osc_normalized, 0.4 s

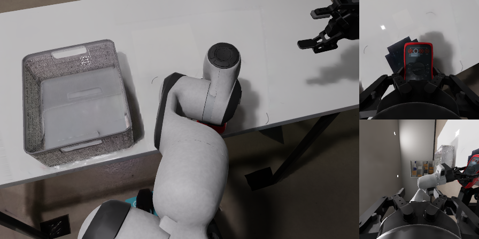R 630 -384 372, 1 100 0, 0 0 -100, 85. L 681 -210 66, 27 -12 -95, -42 -91 -1, 81. Camera 148 20 901, 50 -11 -86, -21 -98 0

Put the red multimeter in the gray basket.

[0.000, 0.000, 0.000, 0.000, 0.000, 0.000, -1.00, 0.107, 0.505, 0.314, -0.001, -0.009, 0.113, 0.02]
